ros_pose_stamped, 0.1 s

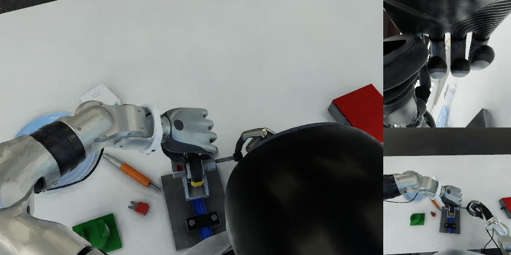R 236 -69 95, 5 100 -6, -100 5 0, 14, tips -4 -76 133, -5 -104 131, 5 -76 88, 19 -80 85, 30 -85 75. L 240 13 126, 0 1 -100, -4 -100 -1, 20, tips -1 79 134, -3 112 133, 7 79 84, 22 81 85, 36 82 77. Camera -32 94 714, 48 -14 -86, -27 -96 0
right_pose: {position: {x: 0.2362, y: -0.0686, z: 0.0948}, orientation: {x: -0.501, y: 0.526, z: 0.474, w: 0.498}}
right_gripper: {position: 0.0140}
right_thumb: {thumb_x: -0.0035, thumb_y: -0.0760, thumb_z: 0.1334}
right_index: {index_x: -0.0048, index_y: -0.1039, index_z: 0.1312}
right_middle: {middle_x: 0.0051, middle_y: -0.0759, middle_z: 0.0876}
right_ring: {ring_x: 0.0192, ring_y: -0.0795, ring_z: 0.0855}
right_little: {little_x: 0.0304, little_y: -0.0851, little_z: 0.0752}
left_pose: {position: {x: 0.2396, y: 0.0131, z: 0.1264}, orientation: {x: -1.000, y: 0.021, z: 0.001, w: 0.004}}
left_gripper: {position: 0.0196}
left_thumb: {thumb_x: -0.0011, thumb_y: 0.0793, thumb_z: 0.1335}
left_index: {index_x: -0.0034, index_y: 0.1124, index_z: 0.1331}
left_middle: {middle_x: 0.0067, middle_y: 0.0786, middle_z: 0.0844}
left_ring: {ring_x: 0.0216, ring_y: 0.0813, ring_z: 0.0848}
left_little: {little_x: 0.0356, little_y: 0.0818, little_z: 0.0770}

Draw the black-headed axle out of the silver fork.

right_gripper: {position: 0.0001}
right_thumb: {thumb_x: -0.0037, thumb_y: -0.0755, thumb_z: 0.1337}
right_index: {index_x: -0.0048, index_y: -0.1042, index_z: 0.1313}
left_pose: {position: {x: 0.2386, y: 0.0131, z: 0.1337}, orientation: {x: -1.000, y: 0.021, z: 0.002, w: 0.003}}
left_gripper: {position: 0.0000}
left_thumb: {thumb_x: -0.0012, thumb_y: 0.0792, thumb_z: 0.1336}
left_ring: {ring_x: 0.0216, ring_y: 0.0813, ring_z: 0.0849}
